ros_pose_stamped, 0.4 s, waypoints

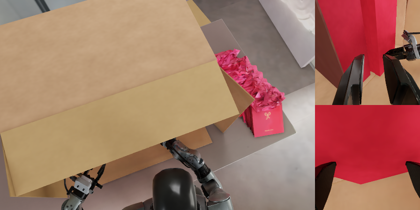R 337 50 71, 75 55 -37, 20 -72 -66, 82. L 178 244 236, 83 -56 0, -55 -82 -13, 22. Camera 47 50 1117, 35 -2 -94, -6 -100 -1
right_pose: {position: {x: 0.3369, y: 0.0498, z: 0.0710}, orientation: {x: -0.825, y: 0.065, z: -0.423, w: 0.369}}
right_gripper: {position: 0.0818}
left_pose: {position: {x: 0.1782, y: 0.2436, z: 0.2359}, orientation: {x: 0.662, y: -0.251, z: 0.687, w: 0.160}}
left_gripper: {position: 0.0219}

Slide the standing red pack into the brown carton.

right_pose: {position: {x: 0.3675, y: 0.0579, z: 0.0710}, orientation: {x: -0.835, y: 0.032, z: -0.452, w: 0.312}}
left_pose: {position: {x: 0.1601, y: 0.2748, z: 0.2859}, orientation: {x: 0.633, y: -0.171, z: 0.743, w: 0.132}}
left_gripper: {position: 0.0130}
